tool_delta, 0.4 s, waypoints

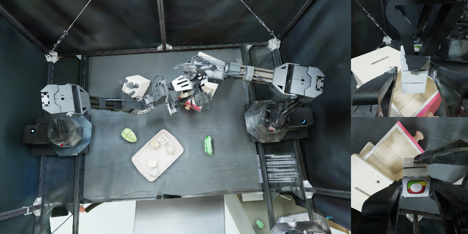R 61 839 332, 2 100 0, -94 2 -34, 36. L 53 864 329, 94 0 34, 34 -1 -94, 47. Camera 1030, 0 97 24, 100 0 0

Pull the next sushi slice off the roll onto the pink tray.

R500501497499499500484 L499500500501500500501
